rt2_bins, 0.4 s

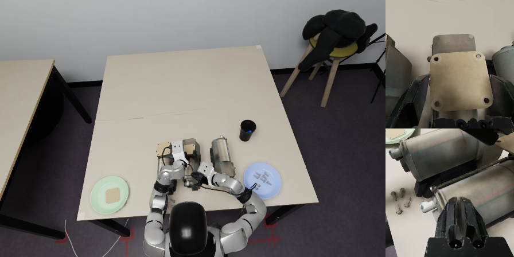R 294 -18 142, 43 74 -51, 86 -51 0, 4. L 397 -1 174, 77 -26 -59, -11 -96 27, 71. Camera -86 -8 1174, 52 -2 -85, -7 -100 -2

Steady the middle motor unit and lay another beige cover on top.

0 128 128 128 128 128 128 240 128 127 128 128 127 126 162
